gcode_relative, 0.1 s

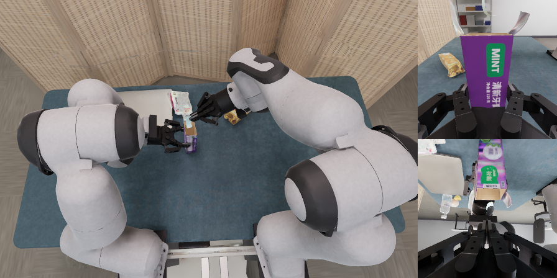R 403 26 259, -12 84 -52, -99 -15 -1, 1. L 396 66 108, 1 -94 -33, -100 -1 -1, 53. Camera -44 -3 1078, 40 -2 -92, -7 -100 -1

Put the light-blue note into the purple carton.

T1 G91 G1 X0.0 Y0.0 Z0.0 A0.0 B0.0 C0.0 S0.0
T2 G91 G1 X0.0 Y0.0 Z0.0 A0.0 B0.0 C0.0 S53.0
